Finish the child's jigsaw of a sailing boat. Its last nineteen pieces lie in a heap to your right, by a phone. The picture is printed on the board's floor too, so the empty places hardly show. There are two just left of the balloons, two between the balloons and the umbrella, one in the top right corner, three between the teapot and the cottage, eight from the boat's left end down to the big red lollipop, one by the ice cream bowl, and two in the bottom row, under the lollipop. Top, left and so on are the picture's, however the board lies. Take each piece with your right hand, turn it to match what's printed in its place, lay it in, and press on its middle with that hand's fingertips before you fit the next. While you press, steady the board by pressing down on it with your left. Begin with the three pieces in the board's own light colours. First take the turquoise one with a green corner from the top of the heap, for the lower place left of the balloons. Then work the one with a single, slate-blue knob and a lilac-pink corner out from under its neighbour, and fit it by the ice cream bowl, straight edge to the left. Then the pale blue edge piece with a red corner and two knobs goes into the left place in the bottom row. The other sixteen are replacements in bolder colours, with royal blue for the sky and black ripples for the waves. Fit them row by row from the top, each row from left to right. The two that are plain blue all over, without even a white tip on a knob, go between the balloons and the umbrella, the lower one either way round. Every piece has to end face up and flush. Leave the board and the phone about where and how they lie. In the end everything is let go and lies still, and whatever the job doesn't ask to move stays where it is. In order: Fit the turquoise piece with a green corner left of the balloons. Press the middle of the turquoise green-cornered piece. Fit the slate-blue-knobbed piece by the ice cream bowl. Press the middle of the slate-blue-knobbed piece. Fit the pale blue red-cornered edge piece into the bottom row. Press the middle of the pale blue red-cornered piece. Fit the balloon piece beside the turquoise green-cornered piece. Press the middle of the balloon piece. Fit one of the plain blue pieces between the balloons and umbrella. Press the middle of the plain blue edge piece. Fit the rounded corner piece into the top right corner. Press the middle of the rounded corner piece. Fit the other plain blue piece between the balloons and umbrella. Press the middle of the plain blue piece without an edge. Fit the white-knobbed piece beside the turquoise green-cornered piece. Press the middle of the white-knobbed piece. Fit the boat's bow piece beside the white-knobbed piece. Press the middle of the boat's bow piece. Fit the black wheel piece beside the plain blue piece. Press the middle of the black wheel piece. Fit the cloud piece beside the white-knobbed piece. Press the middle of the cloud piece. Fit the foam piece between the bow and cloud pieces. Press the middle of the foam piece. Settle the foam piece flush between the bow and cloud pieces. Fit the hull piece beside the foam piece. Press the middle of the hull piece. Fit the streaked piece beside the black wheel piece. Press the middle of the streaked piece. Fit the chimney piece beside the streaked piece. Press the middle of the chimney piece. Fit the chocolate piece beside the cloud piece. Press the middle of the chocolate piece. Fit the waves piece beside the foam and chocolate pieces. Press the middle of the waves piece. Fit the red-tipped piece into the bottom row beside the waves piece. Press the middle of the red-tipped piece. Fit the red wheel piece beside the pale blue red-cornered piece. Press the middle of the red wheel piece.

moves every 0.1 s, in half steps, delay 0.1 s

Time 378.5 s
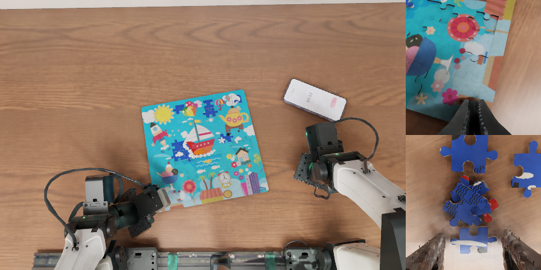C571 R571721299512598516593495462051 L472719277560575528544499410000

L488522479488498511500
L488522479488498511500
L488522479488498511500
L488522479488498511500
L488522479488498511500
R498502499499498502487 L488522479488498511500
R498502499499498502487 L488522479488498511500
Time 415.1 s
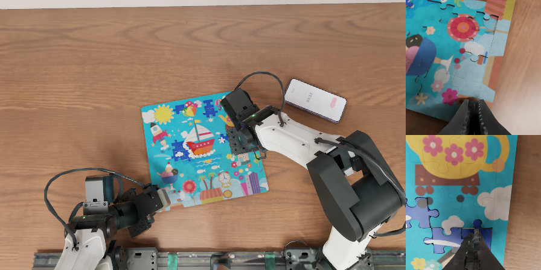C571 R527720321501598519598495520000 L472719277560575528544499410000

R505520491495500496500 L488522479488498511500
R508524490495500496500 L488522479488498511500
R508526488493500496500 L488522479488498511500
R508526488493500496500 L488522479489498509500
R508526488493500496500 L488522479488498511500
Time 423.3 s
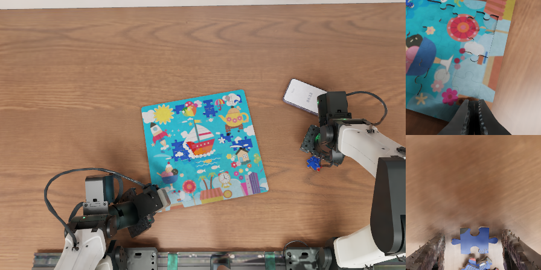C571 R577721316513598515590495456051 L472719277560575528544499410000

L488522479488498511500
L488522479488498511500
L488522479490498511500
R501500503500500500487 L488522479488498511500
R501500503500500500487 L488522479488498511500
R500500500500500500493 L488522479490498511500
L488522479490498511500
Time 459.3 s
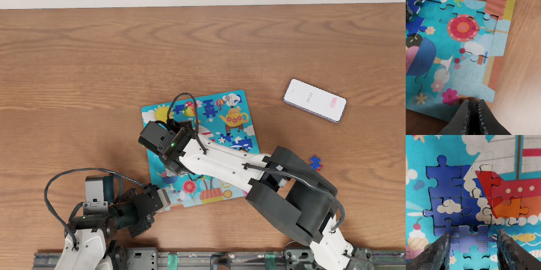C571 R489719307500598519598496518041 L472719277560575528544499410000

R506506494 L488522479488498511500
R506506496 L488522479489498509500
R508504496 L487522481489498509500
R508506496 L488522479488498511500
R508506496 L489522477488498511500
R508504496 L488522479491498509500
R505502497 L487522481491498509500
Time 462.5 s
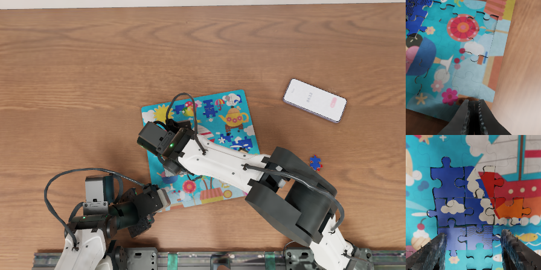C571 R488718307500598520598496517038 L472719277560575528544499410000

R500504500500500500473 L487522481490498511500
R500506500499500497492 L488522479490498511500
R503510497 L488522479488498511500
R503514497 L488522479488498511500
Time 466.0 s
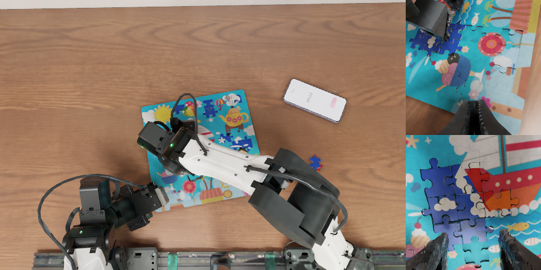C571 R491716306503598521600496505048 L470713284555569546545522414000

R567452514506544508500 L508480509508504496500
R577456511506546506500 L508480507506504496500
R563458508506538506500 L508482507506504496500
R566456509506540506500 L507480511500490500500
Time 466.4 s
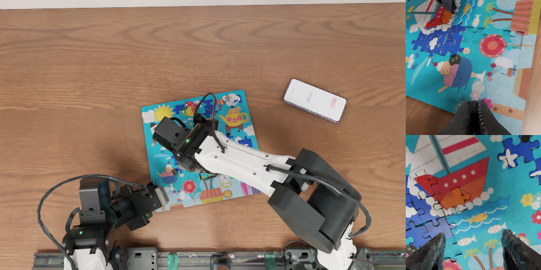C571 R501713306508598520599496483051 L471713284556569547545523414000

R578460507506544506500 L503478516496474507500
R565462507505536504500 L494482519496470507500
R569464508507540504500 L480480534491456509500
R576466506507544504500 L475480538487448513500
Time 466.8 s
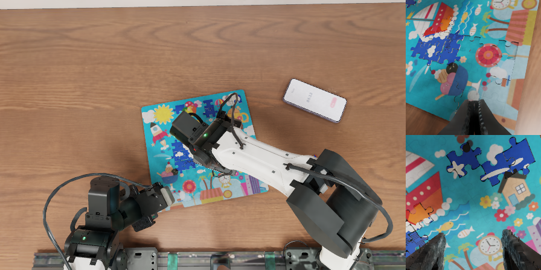C571 R511711306512598518594495465051 L473711284553570548547523415000

R566468505505536504500 L478480535490456511500
R569468508506538506500 L472484539490450511500
R577472504506542506500 L472484541487446513500
R565472502505536504500 L477482539492456510500
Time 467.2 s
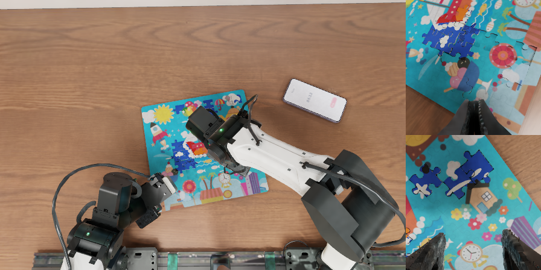C571 R521710307515598515585495448051 L473710287541577550560518422000

R566474503506538506500 L477478545494452511500
R575478502505542504500 L478478547494448511500
R565478502505536504500 L482478542497456509500
R565478502506538506500 L479476546499452508500
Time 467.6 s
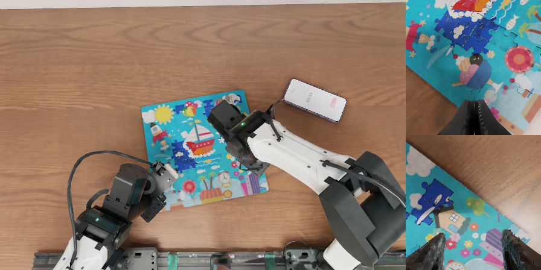C571 R532710307519598511573494432051 L472709290527583548572515432000

R574480499504540506500 L478476547497450509500
R563480500505534504500 L482476542498460506500
R564484498504536506500 L480482540496456507500
R573488495504540506500 L480482540493454508500
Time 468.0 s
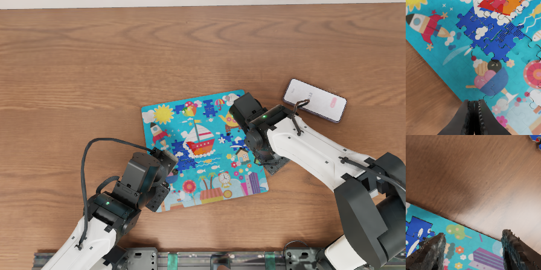C571 R542710308521598508559494420051 L470708294515587547583514446000

R563486496504534506500 L485482537496462507500
R561488499506536506500 L484482541496458505500
R568492499506540506500 L484484541494456506500
R558492496505534504500 L485484537496462505500
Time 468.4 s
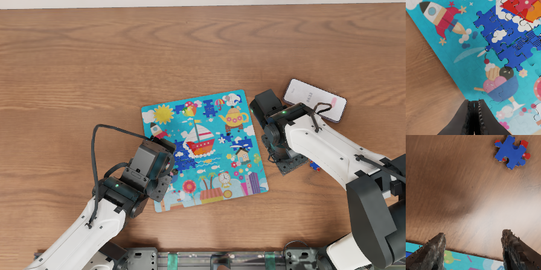C571 R553711307522598503543493410051 L469707298505591541591513460000

R558494498507536504500 L484484541497460503500
R565500501506540506500 L482486542494454504500
R557498500507534504500 L484488537496462505500
R553502499507534504500 L480488542497458503500
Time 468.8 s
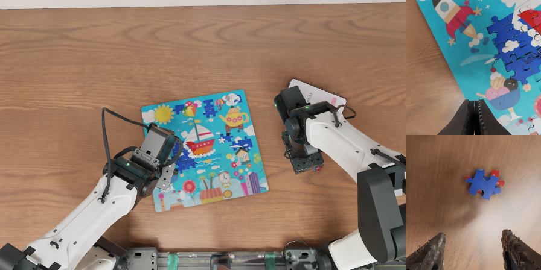C571 R564713307522597498523492403051 L469707302498594534596512475000

R553512499507540504500 L477488545492452504500
R549516497504548506500 L477488551489446503500
R536518493501552504500 L476490553489444501500
R518516491501538504500 L477492551492444499500
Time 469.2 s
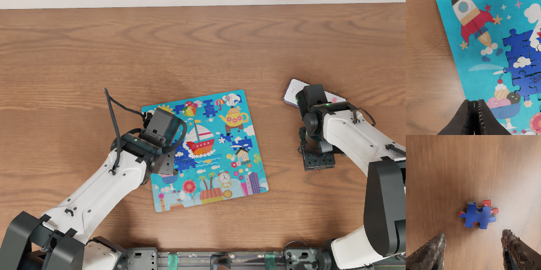C571 R571715307521598495503494400051 L468706306491597524599511494000

R508512496503524503500 L479494550491444497500
R503508499505512504500 L482496547489444494500
R502508494503508503500 L482498549487444494500
R503504491501506503500 L482500547488444492500
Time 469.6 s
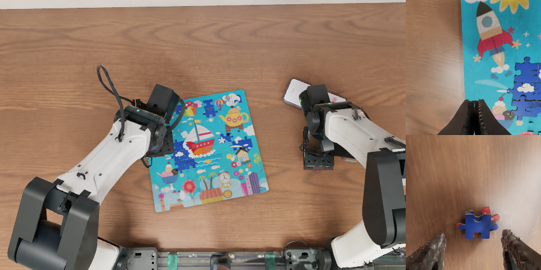C571 R572718308520598494492495400051 L466706313487598512598510519000

R503500491 L484502547488444492500
R503500492 L484504543489444490500
R504500493 L483506545489444490500
R503500492 L482508542489444488500
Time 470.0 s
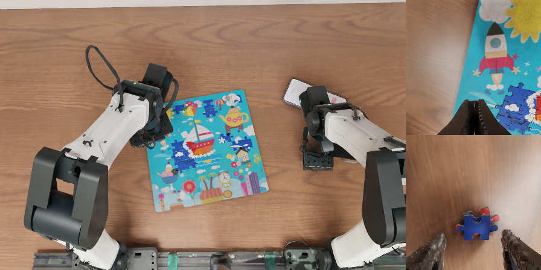C571 R572718307520598493491495401051 L465706319491600501590508544000

R504498495 L484510543489446488500
R502494501 L484510541490446486500
R501494503 L485512539490446486500
R499494504 L485514539490446486500
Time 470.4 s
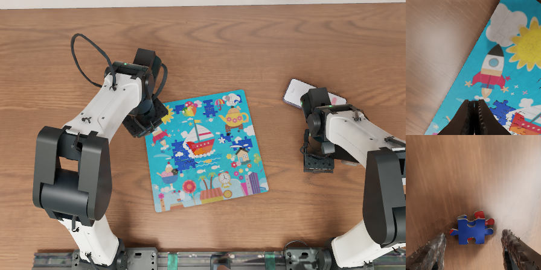C571 R573719306519598492490494401051 L463708325500600493576505565000

R499492504 L484516537489446484500
R499492504 L484518537490446484500
R499494502 L482520534491446482500
L485520531490448484500
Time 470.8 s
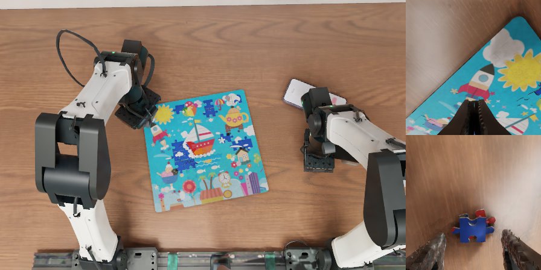C571 R573718306519598493489495401051 L461710331511599489557503582000

L487520527492452485500
L487520525494460487500
L489518522496462488500
L488520523497464489500
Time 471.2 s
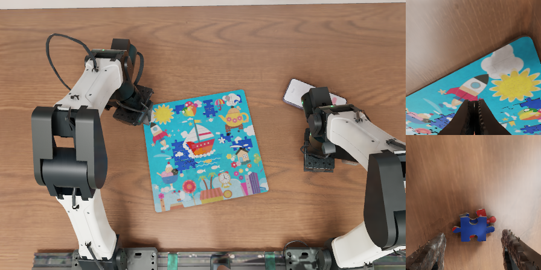C571 R573718306519598494489496401051 L461712333522597488538503592000

L487520519497464489500
L486520510494472492500
L487524502493466489500
L485528499492458487500
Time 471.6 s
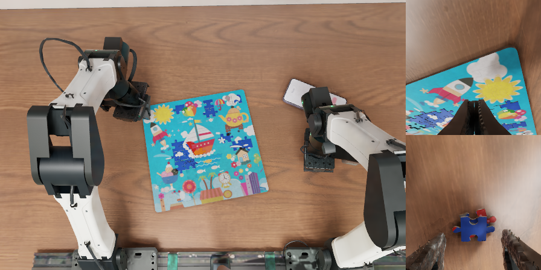C571 R573718306518598494489496401051 L461712337530595494524498597000

L486526491491464489500
L487518487489476494500
L489512490492488497500
L487510494496492501500
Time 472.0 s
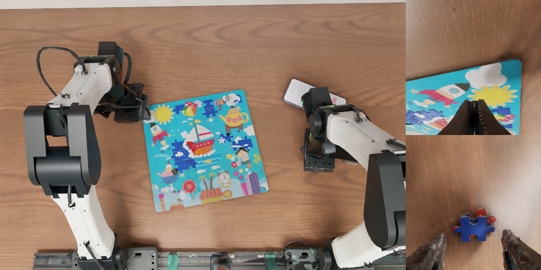C571 R573718306518598494489496401051 L460715337536593497510499599000

L485510493496494501500
L485510493495494503500
L487510494495496503500
L491510495
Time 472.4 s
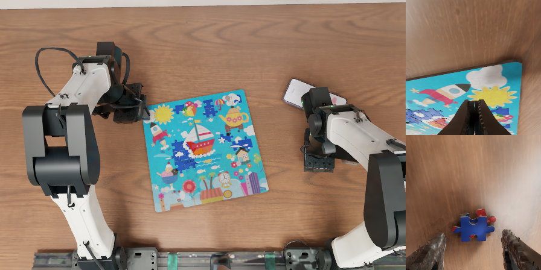C571 R573718306518598494489496401051 L460715337537593497508500600000

L494508494
L496510494
L497508497
L497506497
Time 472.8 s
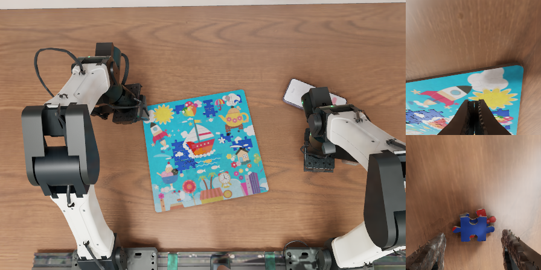C571 R573718306518598494489496401051 L459715337537593497507501600000

hold
hold
hold
R504508501 L499510502
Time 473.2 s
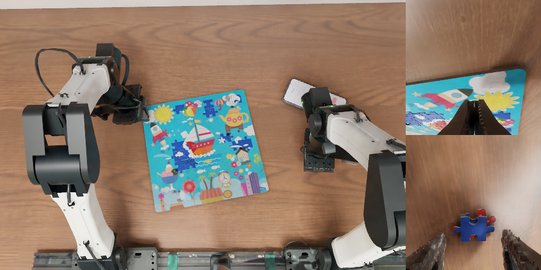C571 R573718306518598494489496401051 L459716336536593496507502600000

R506514502 L499518502
R506514500 L501518498
R507514498 L501518498
R505516497 L500518500
R505518497 L500518500
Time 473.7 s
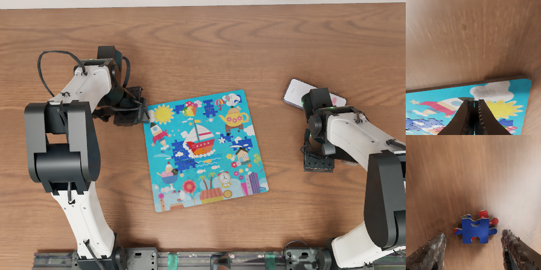C571 R573719307518598495489497401051 L459719336536593496508502600000

R506516496 L499518496
R504516493494500500500 L497518495
R504514493494500500500 L496518494499500502500
R504514493494500500500 L496518494
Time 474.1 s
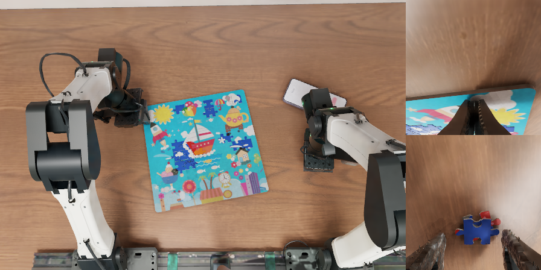C571 R573719307518598496489498401051 L459720336537593496507502600000

R504514493494500500500 L496518494
R504514493494500500500 L496518494498502506500
R504514495 L496518494498502506500
R501510498 L496518494498502506500
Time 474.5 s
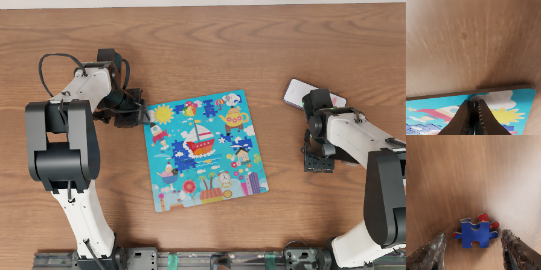C571 R573720307518598494488497401051 L459720336537593496507502600000

R500504500 L496518494498502506500
L496518494498502506500
L496518494498502506500
L496518494498502506500
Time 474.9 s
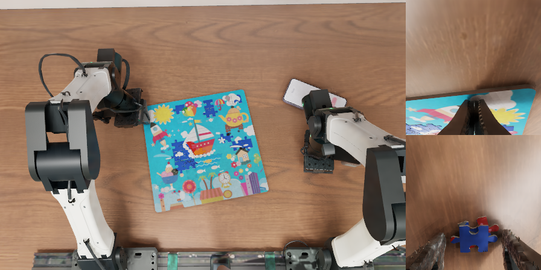C571 R574721306518598493489495401051 L459720336537593496507502600000

L496518494498502506500
L496518494498502506500
L496518494498502506500
L496518494498502506500
L496518494498502506500
R499500502500500500487 L493522489496500507500
R499500502500500500487 L488526485493500508500
R500490506504500499493 L490526486493500508500
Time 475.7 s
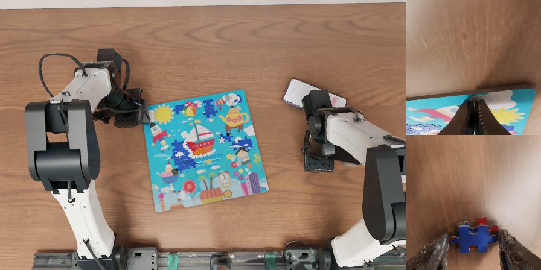C571 R574721306518598493489495401043 L459720336537593496507502600000

R498482512508500501500 L490526486493500508500
R498480512508500501500 L490526486493500508500
R499476515512500502500 L490526486493500508500
R498470518515500501507 L490526486493500508500
R497466520515500501500 L490526486493500508500
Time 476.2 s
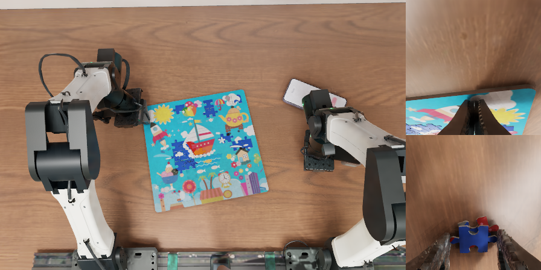C571 R574721307518598494489496401041 L459720336537593496507502600000

R498468518515500501500 L490526486493500508500
R497468520516500501500 L490526486493500508500
R498470518515500501500 L490526486493500508500
R498476512510500501500 L490526486493500508500
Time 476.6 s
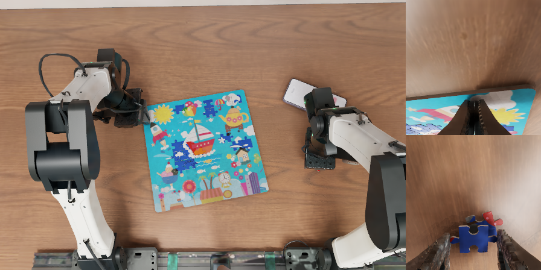C571 R573718308518598498489500401041 L459720336537593496507502600000

R499482510508500501500 L490526486493500508500
R499482510508500501500 L490526486493500508500
R499482510508500501500 L490526486493500508500
R499482510508500501500 L490526486493500508500
R499486508 L490526486493500508500
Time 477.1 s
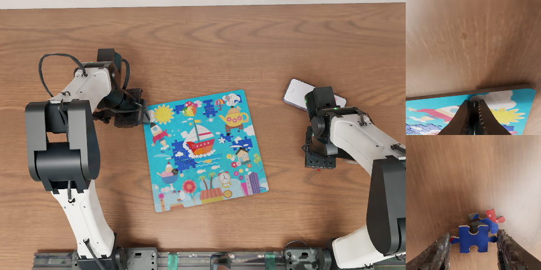C571 R573717309517598500489502401041 L459720336537593496507502600000

R499492504 L490526486493500508500
R499496502 L490526486493500508500
L490526486493500508500
L490526486493500508500
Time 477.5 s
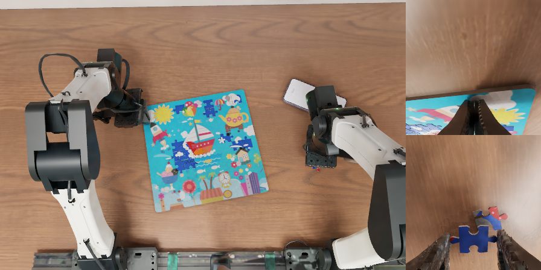C571 R573716309517598502489504401041 L459720336537593496507502600000

L490526486493500508500
L490526486493500508500
R492496499498484499500 L490526486493500508500
R485492499498468499500 L490526486493500508500
R473488497498454499500 L490526486493500508500
R460486493498446499500 L490526486493500508500
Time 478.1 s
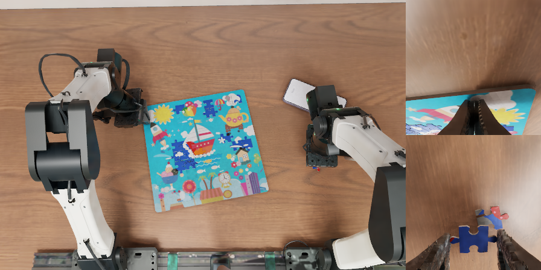C571 R573714310517598504496505400041 L459720336537593496507502600000

R453490489496442499500 L490526486493500508500
R453494482494442498500 L490526486493500508500
R454500479491442497500 L490526486493500508500
R455502477491442497500 L490526486493500508500
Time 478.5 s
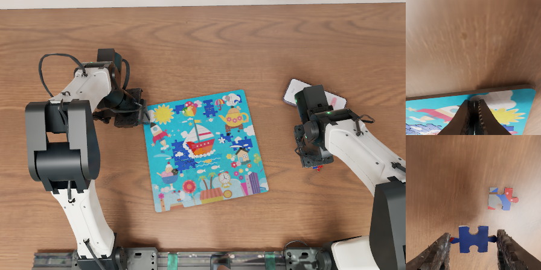C571 R566711311515598511523507403041 L459720336537593496507502600000

R455504477491442497500 L490526486493500508500
R455502477491442497500 L490526486493500508500
R456504475491442495500 L490526486493500508500
R456504475491442495500 L490526486493500508500
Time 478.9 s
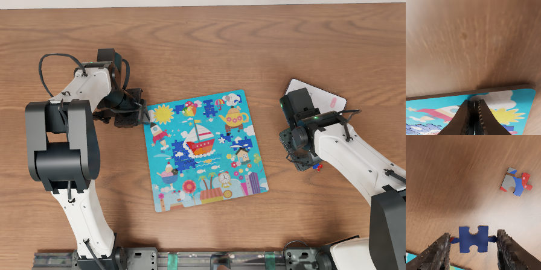C571 R559710310513598513550505413041 L459720336537593496507502600000

R455504477493442496500 L490526486493500508500
R455506477493442496500 L490526486493500508500
R455506477493442496500 L490526486493500508500
R455506477493442496500 L490526486493500508500
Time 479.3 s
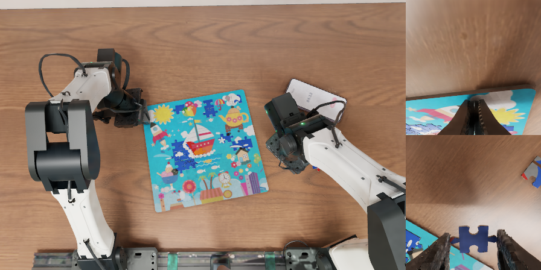C571 R551709309510598515572503431041 L459720336537593496507502600000

R456506479493442496500 L490526486493500508500
R454504480495442496500 L490526486493500508500
R453504484495440496500 L490526486493500508500
R449502487497440497500 L490526486493500508500
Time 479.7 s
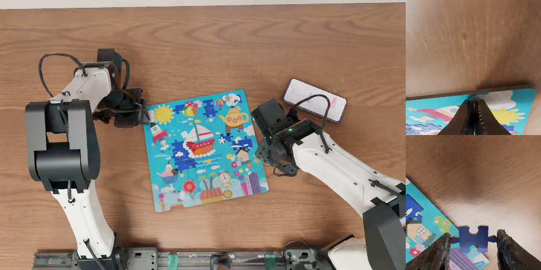C571 R545709306508598516589500454041 L459720336537593496507502600000

R449502489499440497500 L490526486493500508500
R445502494499442497500 L490526486493500508500
R445502494498442499500 L490526486493500508500
R444500498498442499500 L490526486493500508500
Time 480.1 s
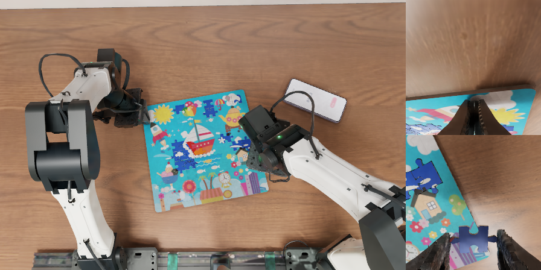C571 R538709304505599516598498481041 L459720336537593496507502600000

R441502499500440500500 L490526486493500508500
R439504499499440497500 L490526486493500508500
R441508495499440497500 L490526486493500508500
R440508497499440497500 L490526486493500508500
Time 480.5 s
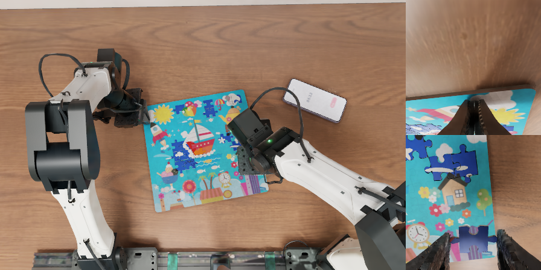C571 R531708304500598518600498509041 L459720336537593496507502600000

R441508495499440497500 L490526486493500508500
R438508496499440497500 L490526486493500508500
R439508494499440497500 L490526486493500508500
R439510494498440499500 L490526486493500508500
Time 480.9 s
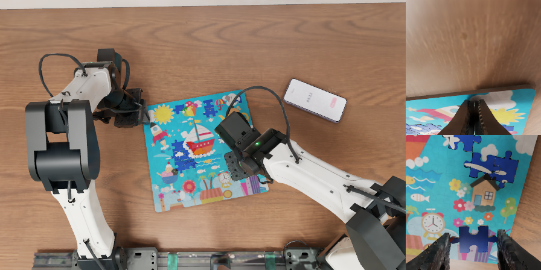C571 R524709303496598517593497537041 L459720336537593496507502600000

R439510494498440499500 L490526486493500508500
R439512494498440499500 L490526486493500508500
R437512492498438499500 L490526486493500508500
R437512492500438500500 L490526486493500508500
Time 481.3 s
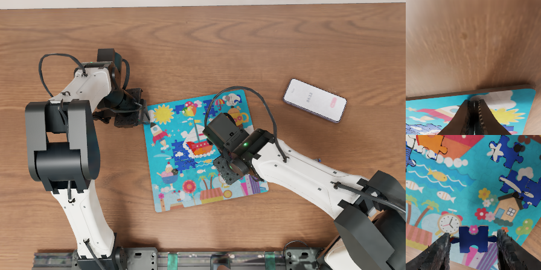C571 R516709303493598516579496561041 L459720336537593496507502600000

R438512490500438500500 L490526486493500508500
R438514490498438499500 L490526486493500508500
R438516490498440499500 L490526486493500508500
R436516489498438499500 L490526486493500508500
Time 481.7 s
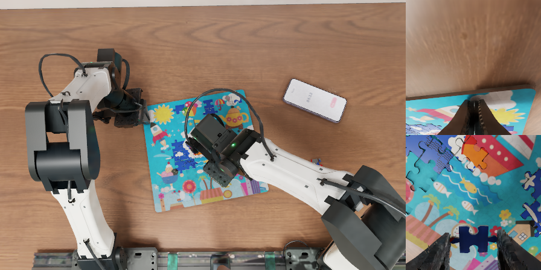C571 R509710302489598514559495581041 L459720336537593496507502600000

R439518488500438500500 L490526486493502508500
R437518487500438500500 L490526486493500508500
R439522486498438499500 L490526486493500508500
R441522487498440499500 L490526486493500508500
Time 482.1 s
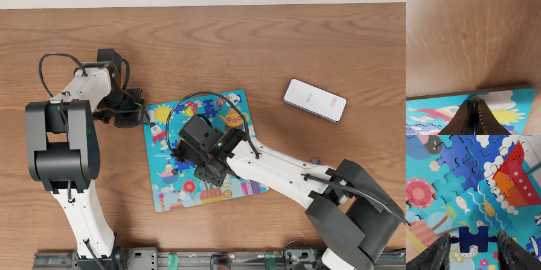C571 R501711302486598512533494594041 L459720336537593496507502600000

R456520487497454501500 L490526486493502508500
R460522487497458501500 L490526486493502508500
R462522487497460501500 L490526486493500508500
R460522489497460501500 L490526486493500508500
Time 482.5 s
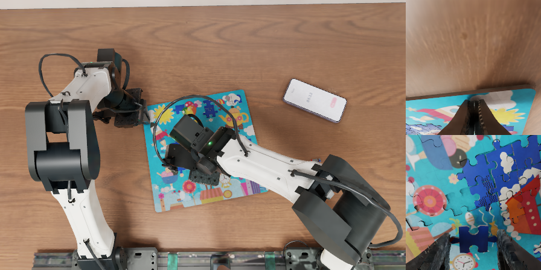C571 R496712301484598509512493599041 L459720336537593496507502600000

R468520489496470501500 L490526486493502508500
R470520490496464501500 L490526486493500508500
R472520489496454501500 L490526486493502508500
R477524488496462501500 L490526486493500508500
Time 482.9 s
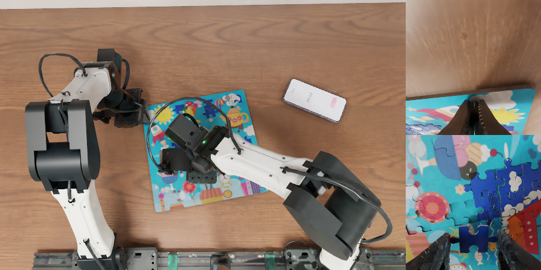C571 R493714301483598507496493600041 L459720336537593496507502600000

R484528486496474501500 L490526486493500508500
R487528487494484500500 L490526486493502508500
R487530487494490500500 L490526486493500508500
R490528486494492500500 L490526486493502508500
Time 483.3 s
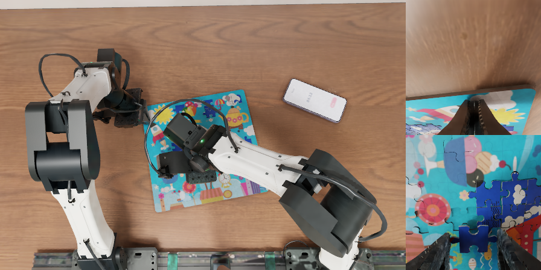C571 R491714301481598505485492599041 L459720336537593496507502600000

R492526487494494500500 L490526486493502508500
R494524485492496497500 L490526486493500508500
R497526484492496497500 L490526486493500508500
R495524484492496497500 L490526486493500508500
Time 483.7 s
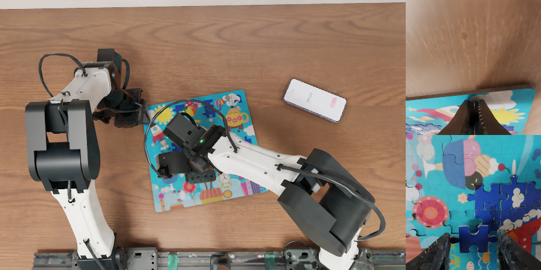C571 R491715301480598506484491598041 L459720336537593496507502600000

R497526484492496497500 L490526486493502508500
R496520486492496497500 L490526486493502508500
R495512490 L490526486493502508500
R496504494 L490526486493500508500
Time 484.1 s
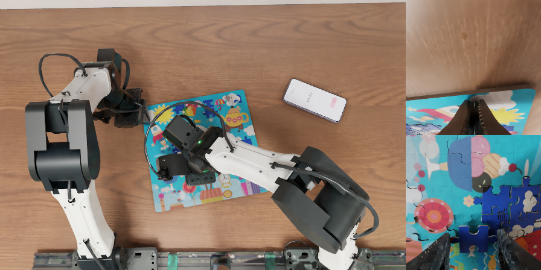C571 R491718300482598503483494598041 L459720336537593496507502600000

R496500499 L490526486493500508500
L490526486493500508500
L490526486493502508500
L490526486493502508500
